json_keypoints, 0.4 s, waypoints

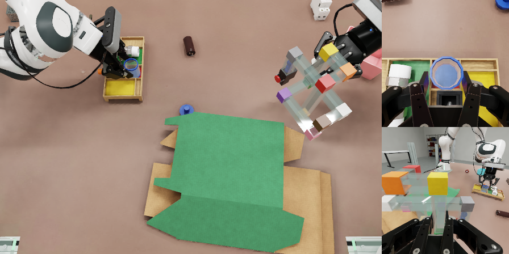R 431 -309 201, -41 80 -44, 89 46 1, 24. L 547 168 56, 1 -52 -85, -100 -2 0, 52. Camera 20 -6 834, 40 -1 -92, -1 -100 1
{"right": {"points": [480.3, -404.3, 253.4, 411.2, -318.8, 200.5, 450.5, -298.2, 201.2]}, "left": {"points": [546.0, 230.0, 158.2, 511.5, 166.8, 55.7, 583.4, 168.5, 55.8]}}

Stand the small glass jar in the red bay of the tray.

{"right": {"points": [480.6, -404.4, 253.1, 422.1, -313.1, 200.8, 439.8, -303.8, 201.1]}, "left": {"points": [546.5, 227.3, 158.2, 508.9, 162.6, 56.8, 586.0, 164.4, 56.4]}}
